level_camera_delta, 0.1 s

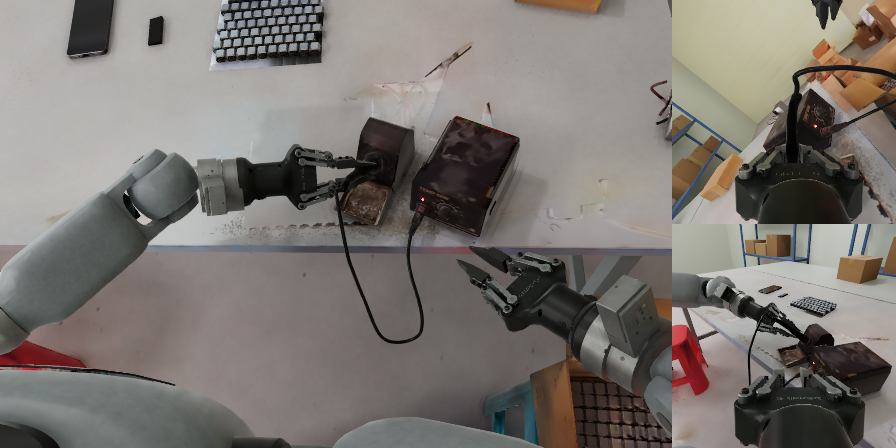R 86 689 302, -59 46 67, 75 0 66, 21. L -35 762 478, 97 20 16, -4 72 -69, 19. Camera 856, -10 88 46, 99 11 0

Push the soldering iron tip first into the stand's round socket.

R500500500500500500501 L499501501500499500539
